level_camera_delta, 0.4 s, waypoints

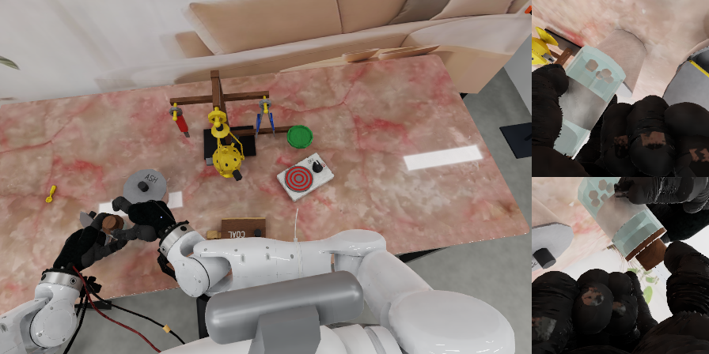R -345 710 206, -97 17 -16, 16 0 -99, 44, tips 3 -118 202, 3 -176 201, 8 -122 130, 21 -121 123, 31 -118 111. L -373 781 197, 77 43 47, -57 13 81, 45, tips -16 112 192, -14 174 194, -1 122 125, 9 123 120, 18 125 100. Camera 914, 0 91 41, 100 0 0

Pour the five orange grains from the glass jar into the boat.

R480502495500500500458t510492496i505509496l500500500 L500501500500499500455t500501500i500500500r500500500l500500500
